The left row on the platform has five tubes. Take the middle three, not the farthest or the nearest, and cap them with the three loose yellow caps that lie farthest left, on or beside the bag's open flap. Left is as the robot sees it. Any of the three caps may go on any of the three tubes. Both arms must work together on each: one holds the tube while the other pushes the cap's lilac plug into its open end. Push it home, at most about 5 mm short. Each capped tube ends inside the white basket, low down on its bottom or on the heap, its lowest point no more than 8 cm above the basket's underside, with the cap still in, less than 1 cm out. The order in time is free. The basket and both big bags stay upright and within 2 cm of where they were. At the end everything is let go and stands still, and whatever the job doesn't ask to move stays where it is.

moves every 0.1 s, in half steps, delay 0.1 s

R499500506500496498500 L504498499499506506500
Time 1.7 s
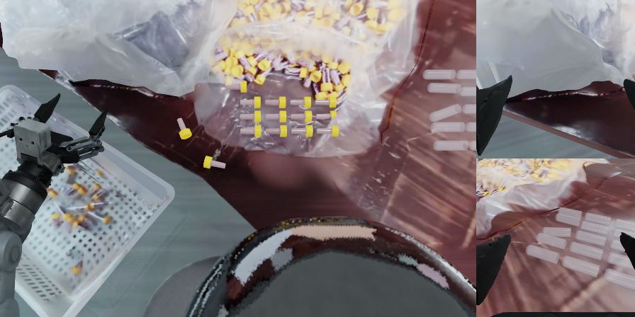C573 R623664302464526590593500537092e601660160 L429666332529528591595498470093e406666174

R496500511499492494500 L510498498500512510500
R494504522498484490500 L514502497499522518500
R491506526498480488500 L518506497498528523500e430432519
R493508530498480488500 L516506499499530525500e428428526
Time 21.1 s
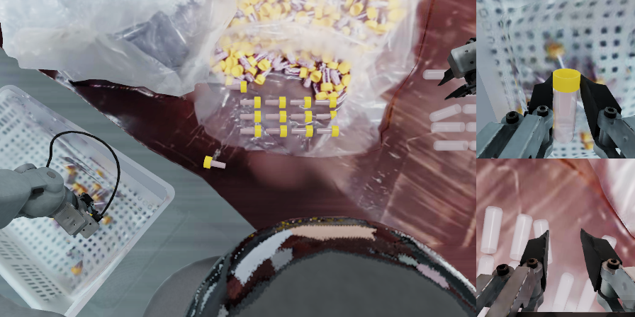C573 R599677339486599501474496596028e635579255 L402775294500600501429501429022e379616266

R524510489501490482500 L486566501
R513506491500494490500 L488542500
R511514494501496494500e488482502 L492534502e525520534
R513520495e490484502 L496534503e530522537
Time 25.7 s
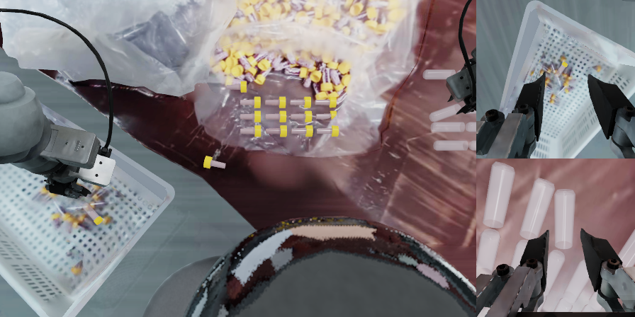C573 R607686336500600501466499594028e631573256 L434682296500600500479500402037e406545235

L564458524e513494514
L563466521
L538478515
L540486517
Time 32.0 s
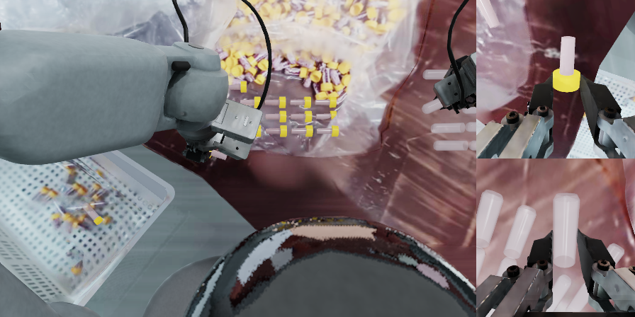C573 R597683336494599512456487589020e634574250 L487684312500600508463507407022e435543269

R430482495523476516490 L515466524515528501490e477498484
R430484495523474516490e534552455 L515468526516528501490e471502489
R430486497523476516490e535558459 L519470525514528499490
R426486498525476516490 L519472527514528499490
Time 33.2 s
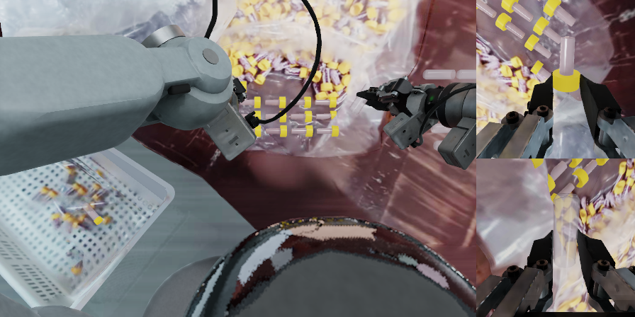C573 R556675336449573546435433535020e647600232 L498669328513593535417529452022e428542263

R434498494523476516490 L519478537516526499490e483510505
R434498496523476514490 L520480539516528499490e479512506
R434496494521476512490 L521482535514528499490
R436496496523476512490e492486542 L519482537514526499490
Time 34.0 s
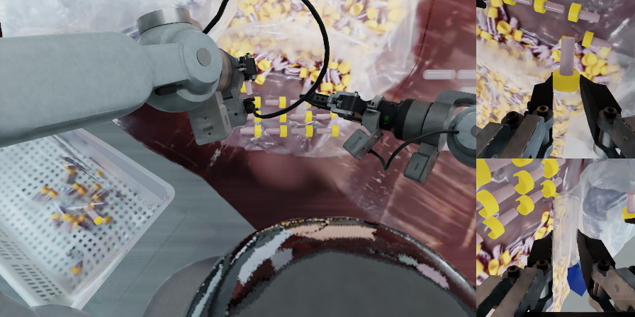C573 R529672335422544544446416488020e645597244 L505663340528585546406534493022e425544264

R440498503523476512490 L518484539514526499490
R466500504513486506490 L509488525508514500490
R473498507511490506490 L508490523508512498490
R465492507516488509490 L513490524510516500490e488512510
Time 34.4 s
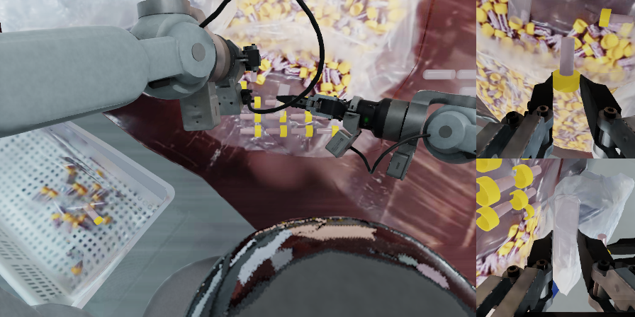C573 R518672334413531537456416469020e640595258 L508661345535581547407534512022e424546266

R463496507514486508490 L509492525508514500490
R479498506509492504490 L509490517506510499490
R486494511509494502490 L507492513506508499490
R483492509509494504490 L506494511506508499490
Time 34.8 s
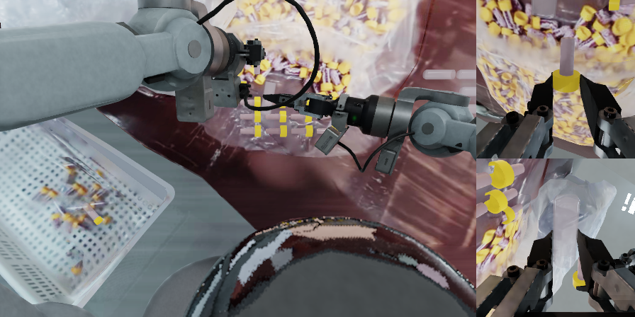C573 R512671335408523532464417458020e636596266 L510661349540578548408533523022e422548268

R484492511509494504490 L506496511504508499490
R487496509507494503490 L504496509504506499490
R489494508507496503490 L502496510504506501490
R491492508505496503490 L502496510504506501490
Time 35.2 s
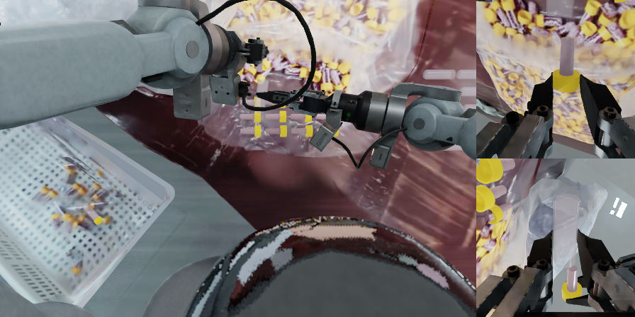C573 R509670335406519529469418452020e634597270 L512660350543577547410532529022e422549269

R491494508505496503490 L504496509
R489494508506496501490 L504496509504504499490
R493496505 L503496507
R497494507 L499496506
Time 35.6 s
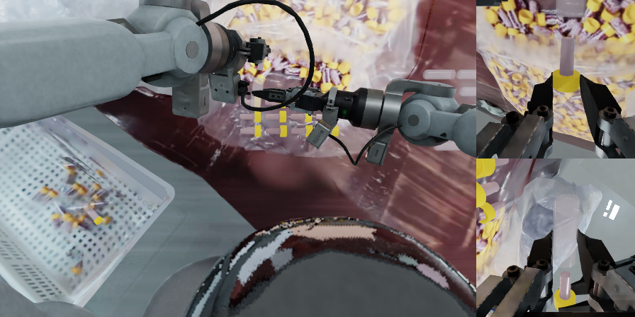C573 R507669336405517526472419449020e632598273 L513661350544576547411531534022e422549270

R501496506 L499496506
R501496504 L499494506
R501496504 L499494504
R501498504 L498496502
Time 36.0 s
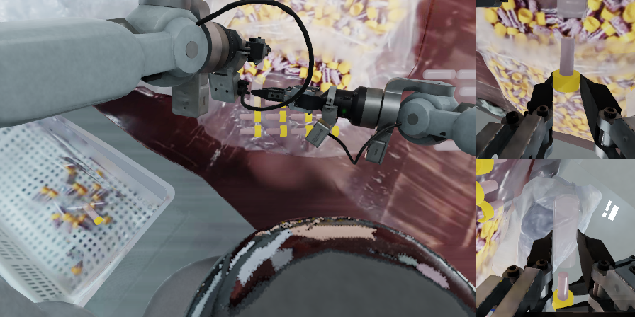C573 R506669336405516526472419448020e632598273 L513661351545576547411531534022e422549270

R500498502
hold
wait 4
L498506492
L497512484
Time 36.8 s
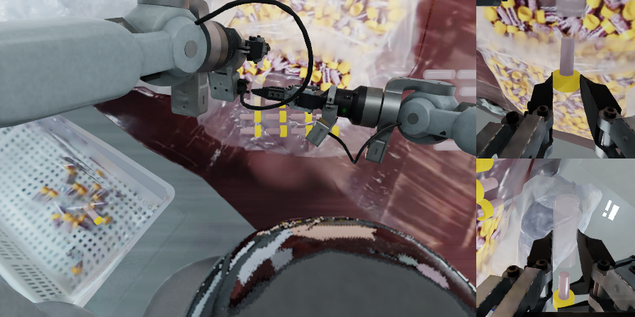C573 R506669337405516526472419448020e632598273 L512660351545575548411531534022e421549270

L497520474
L496522470
L495520472
L497512482
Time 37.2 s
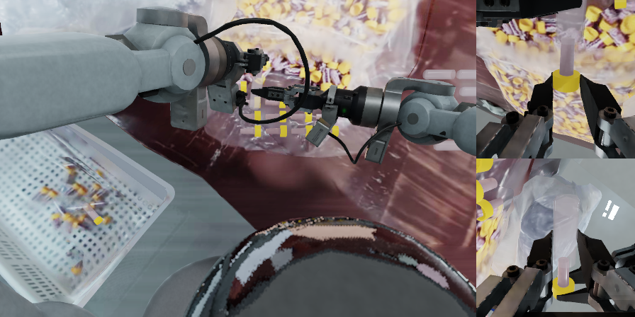C573 R506669337405516526472419448020e632598273 L512663347545575548411531534022e421550270

L497510486
L498510488
L497512484
L497510484
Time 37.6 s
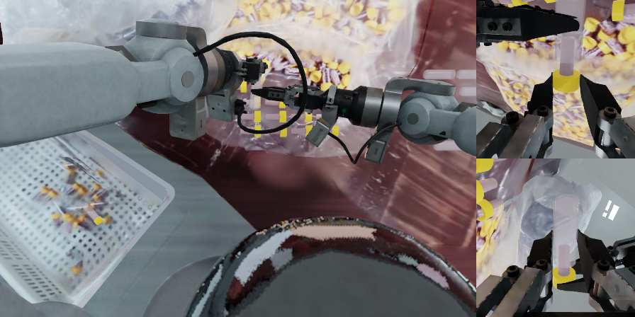C573 R506669337405516526472419448020e632598273 L511665345545575548411531534022e420550269

L497512484
L497510486
L500510488
L500508490
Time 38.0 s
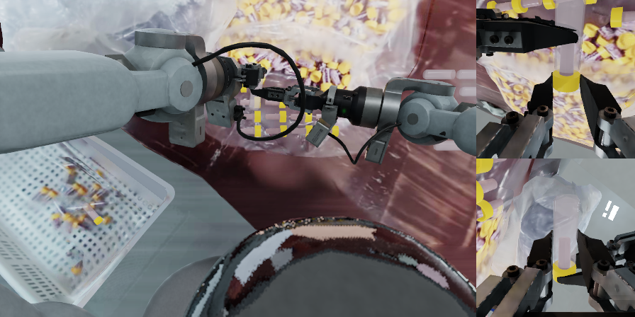C573 R506669336405516526472419448020e632598273 L511666343545575549411531534022e419550269

L500508490
L500508490
L500508492
L501504496
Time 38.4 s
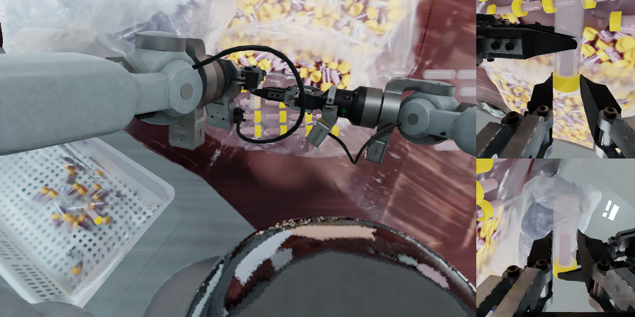C573 R506669336405516526472419448020e632598273 L511666342545575548411531534022e419550269

L499504496
L500504498
L500504498
L500502498
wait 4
R500498502500500502514
R500498502500500502512
R500498502500500500510
R501506496 L501494506
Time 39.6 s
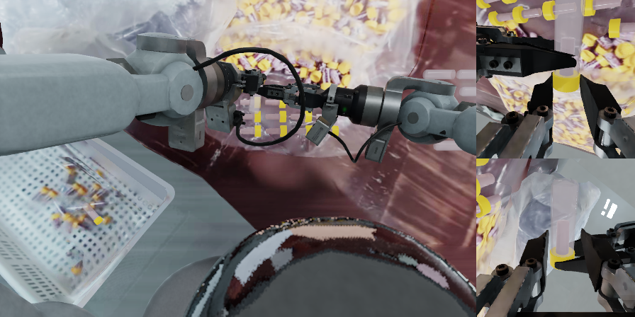C573 R506668337405515526473420447029e632598273 L511668341545576547411531534022e419550269

R523504492 L479498508
R542502488 L456502506
R551502490493504497500 L436506496498500502490
R547502491489506496500 L430506487497500507490
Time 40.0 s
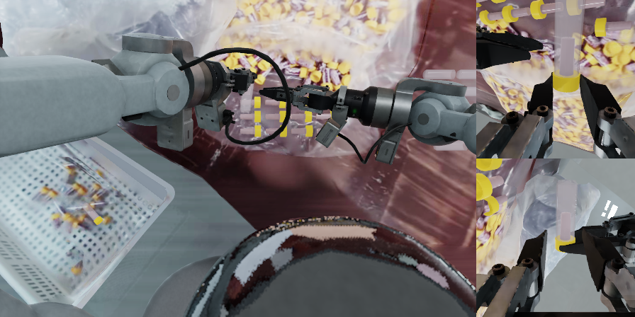C573 R510668336405516526472419448031e634598270 L507668342545576547411531534022e417551268

R545502491487508494500 L428506487497500507490
R528502495491504496500 L460502491
R517500495489506496500 L459502489499500504490
R519502494484510493500 L444506482498502509490
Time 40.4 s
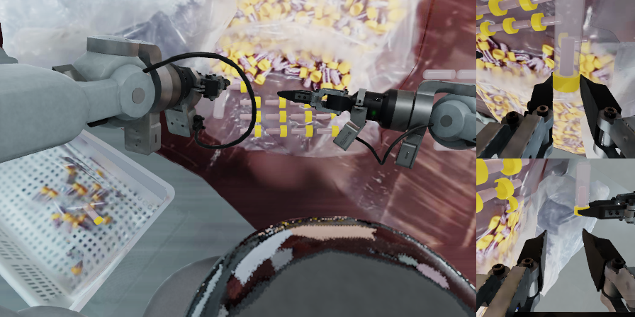C573 R519669335407522529466417456031e639597261 L493670339542579545410528534022e410551261

R523502494482510491500 L431508481496502509490
R513498493489506496500 L461502487e473510475
R513500495489506494500 L459502488499500504490e471512475
R521506494482510491500 L445508480498502509490
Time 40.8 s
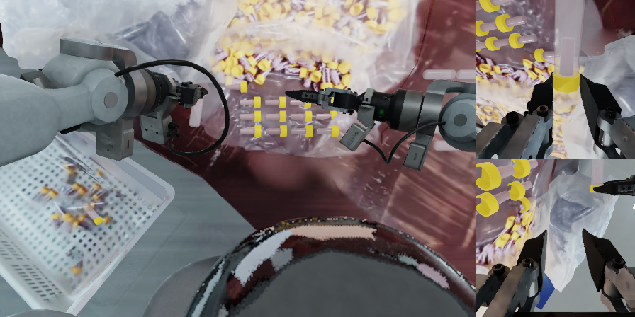C573 R523669335410530532460414468031e641595255 L483672335538582542409524535022e405552254

R524500495482512491500 L433512478496502509490
R513500493489506496500 L461504489
R513500493489506496500 L459506489499500504490
R521504494484510491500 L446510482498502509490
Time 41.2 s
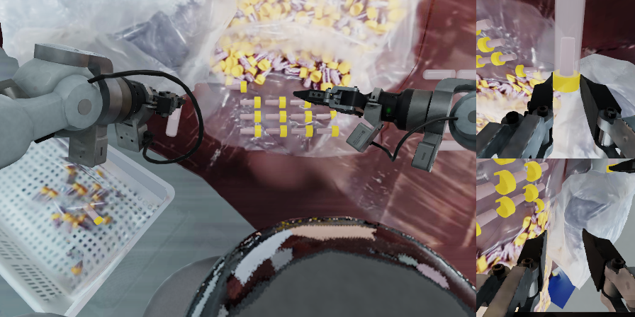C573 R527669335414537535454414478031e643595250 L473674332534585540409520535022e401553249

R523500494484512489500 L434514476496500509490
R513498493491506496500 L463506487
R513500493489506496500 L461510489499500504490e482512479
R524506495484510491500 L446516482498502509490
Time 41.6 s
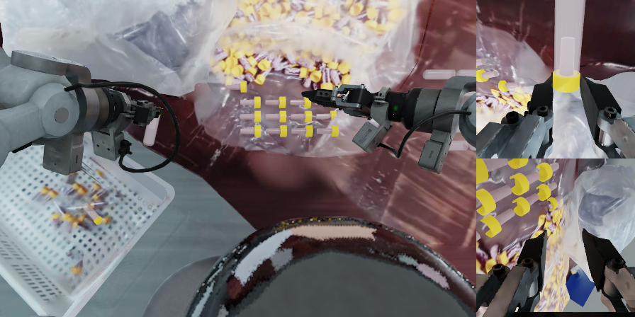C573 R531670334419547537447415492031e644595244 L461676327530588537408516536022e397554243

R526502495484512489500 L435520478496502509490
R513500495491506494500 L463508489
R513500495491506494500 L462512493499500504490
R523506494484512491500e503504485 L445518490498502509490e504494489
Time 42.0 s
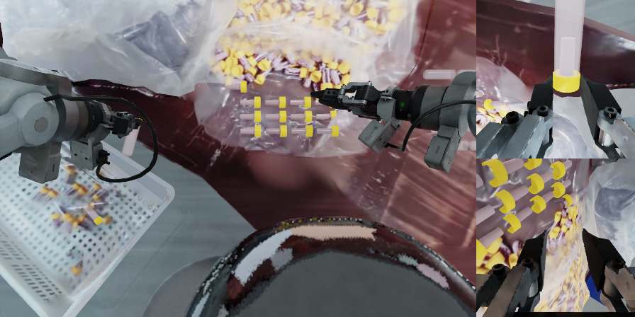C573 R536671334425555537442419504031e645594241 L451680323525590535408512537022e395555239

R526502495484512491500e503504485 L432524485496500511490e508490490
R511498496491506496500 L456512494499500506490
R514498497493506493500 L460516493499500504490
R524504495486512490500 L448526492498500509490e507494505
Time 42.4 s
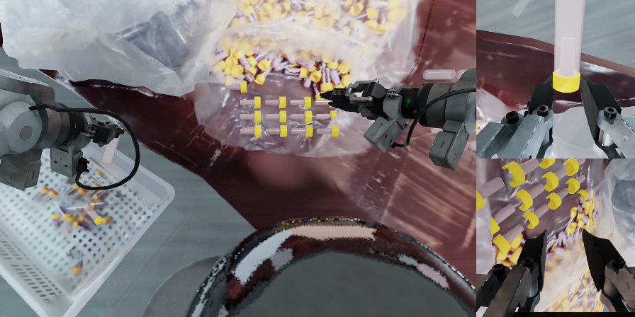C573 R540672334431563537438423516031e645594239 L441684320521592532408507538022e395554237

R526502497484514489500 L435532488496500511490e512490510
R516502497491506494500 L460520493497502507490
R516502497493506493500 L460524495497500505490
R528506497488514490500 L450534495498502509490
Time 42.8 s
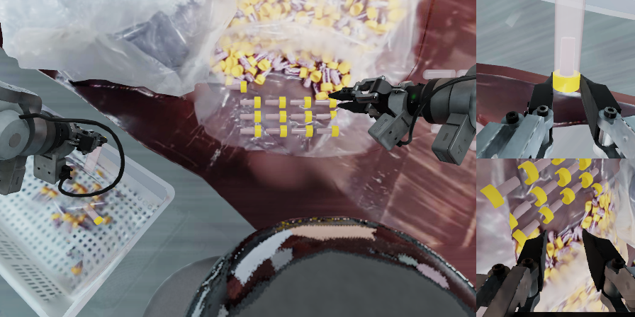C573 R545672333438570536436429528031e644591239 L432690318516594529408503539022e396554239

R530502498486516489500 L440542493496500511490
R516502497491508494500 L465524497e505500517
R518502499493508493500 L464528501499500504490e502504522
R528506499488512490500 L453540499498502509490
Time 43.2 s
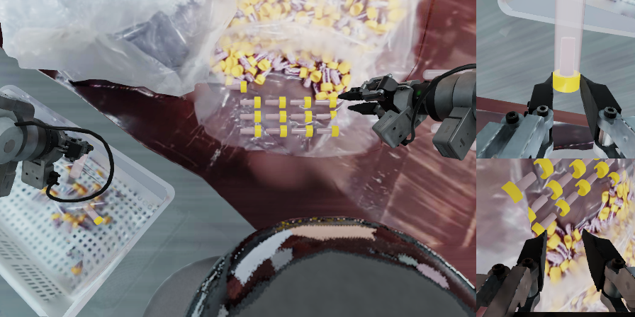C573 R549673333446576535435435539031e643588239 L423696316511596527408499540022e395555242

R532502498486514489500 L442552495496502511490
R520502500492510491500 L467530500
R520502500492510491500 L468532502497500505490
R528504495486514490500 L460546504498502509490
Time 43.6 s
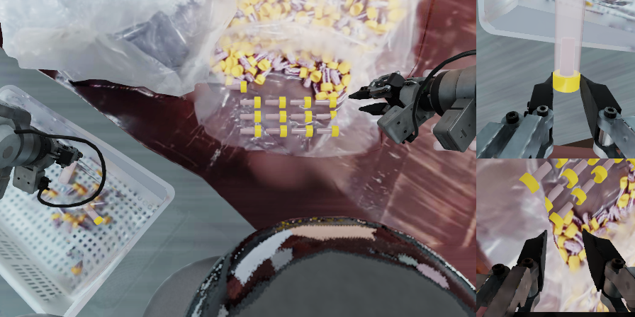C573 R554674333453582534434442549031e642584239 L415704315507597524409496541022e395558247

R533502500488516488500e491484508 L452556503498502511490
R521502502493510493500e497496505 L472532503
R518500501493508495500 L473534507499500504490
R530504498488514492500 L465550509498502509490
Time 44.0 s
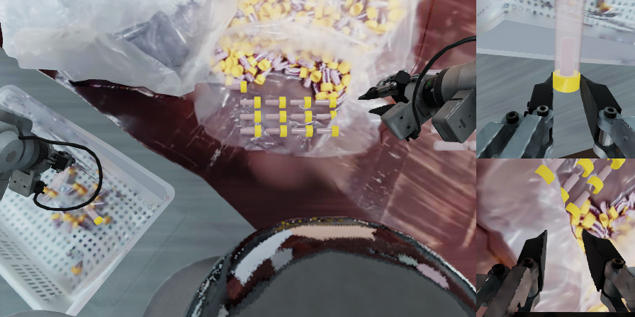C573 R559674332462587530436452560031e640581241 L407713315501598522410491543022e393563254

R535502499488518488500 L458562506496502511490
R522502500493510493500 L477536508
R522500500493510493500 L477536508499500506490
R532504498490516492500 L472552512498502509490
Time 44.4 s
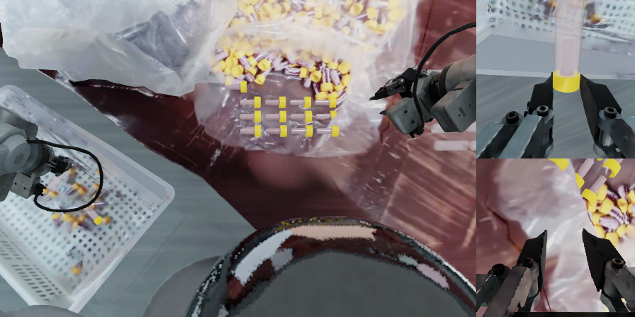C573 R565675332470592527440460569031e638577242 L401723315496598519411488544022e392570261

R536502499490518490500 L465566507496502509490
R522502498493510493500 L478538510
R522500500493512493500 L480538510499500506490
R530502498490518492500 L476554513498502509490
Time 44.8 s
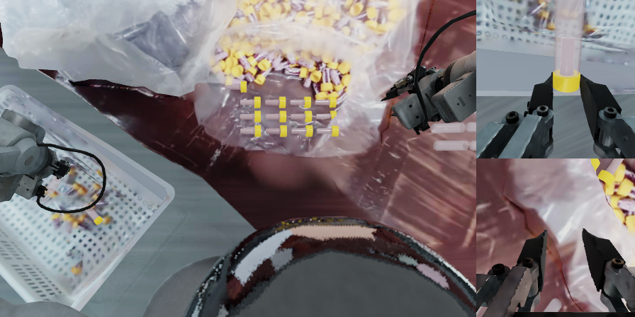C573 R570675331478595523446468578031e636574244 L396733316491598517412484545022e391577269

R536502499488518490500 L469568508496502511490
R524504499493510495500 L480538512499502506490
R525504501495512495500e499500504 L484538511499502506490
R534504496491518494500 L478554514498502509490
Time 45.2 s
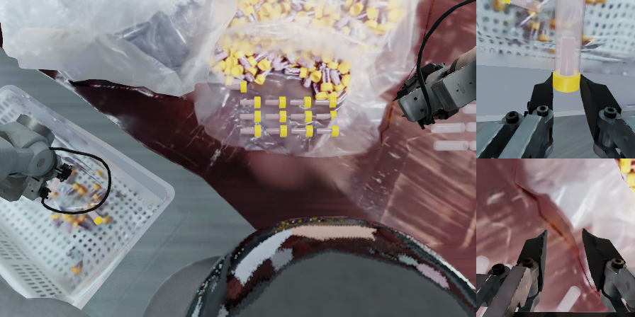C573 R576676331485597519453476585031e634571245 L392744316486598514414481547022e393586276

R536502497488520492500 L473568509496502509490
R523500502495512495500 L482540512499500506490
R524502499495512495500 L484540513
R534504496491520496500 L483556516501502504490
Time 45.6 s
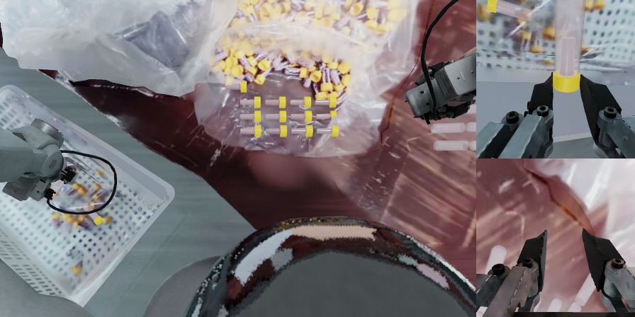C573 R582676330491598515462483591031e633570247 L388754317481597512415478548022e395595283

R538504499491522494500 L475568509
R524504499495512495500 L486540511
R524504497493512497500 L484540511
R533504494491520498500 L485556515
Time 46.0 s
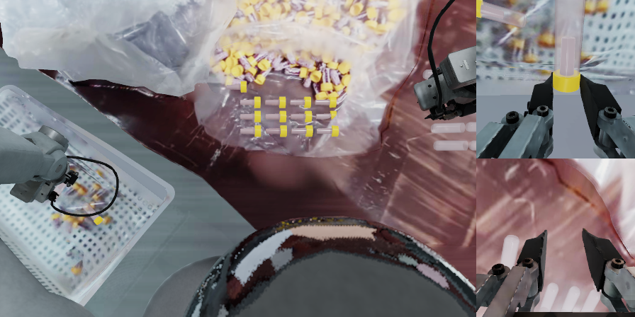C573 R588676330496599511473488596031e632569248 L385765318480597512416477549022e397605287

R542504498491524496500 L479570508
R526504499495514497500 L485540509
R526506499495514497500 L486540513
R531508494491520498500 L485556515
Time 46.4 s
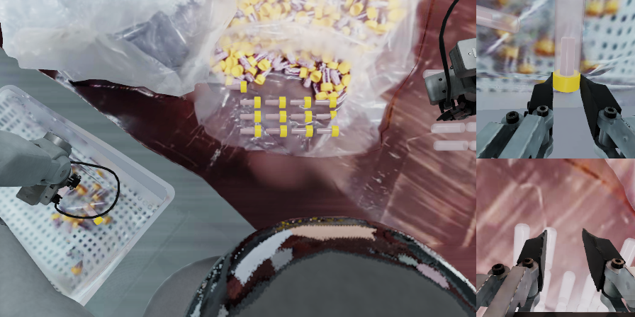C573 R594677329499600506486493599031e631568249 L382776318480597512416477549022e399615290

R536508495491520498500 L483566507
R526506499496512499500 L486540511
R520516498498508500500 L489532514
R520524496 L490532512
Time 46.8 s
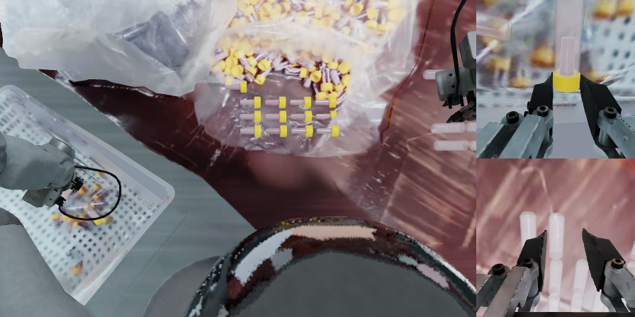C573 R599678329501600503496498600031e631568249 L380787319480597512416477549022e401625292

R519526494498504500500 L491532506
R514520497 L492526510
R512516500 L494520511
R510514498498502500500 L496516509
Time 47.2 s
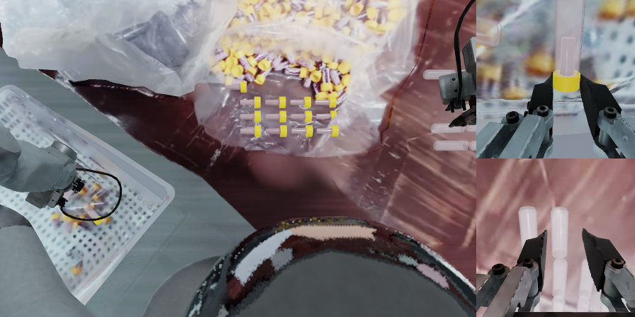C573 R602682328501600502499498600031e632570249 L379793319480597512416477549022e403631292

R510512498 L495512507e516514509
R508512498 L497510507e516512509
R508512498 L495510507
R508510498500502500500 L493512503
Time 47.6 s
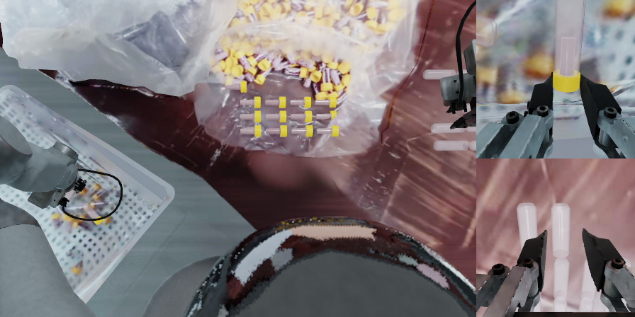C573 R604684328501600501500499600031e633571250 L378795320480597512416477549022e406634293

R508508498 L497510505
R504506499 L499504506502500500516
R502504500 L502502508502500500516
L499500506500500500513e509502506
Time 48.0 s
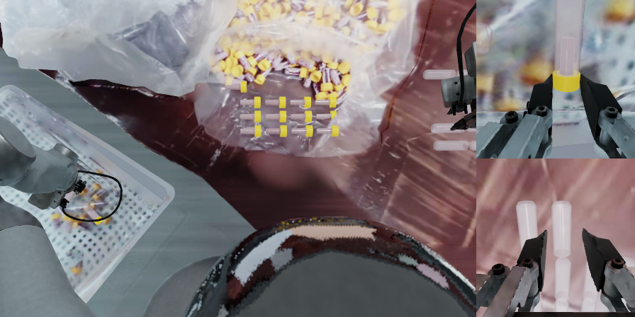C573 R605685328501600501501499600031e633571250 L378797320480597512416476549027e406636293

L501500506500500500505e509500506
L501498506
L501498506
L501498504
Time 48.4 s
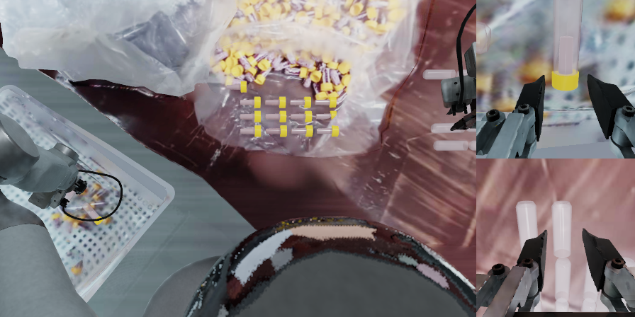C573 R605685328501600501501499600031e633572250 L378797320480597512416477549036e407636293

hold
hold
hold
hold
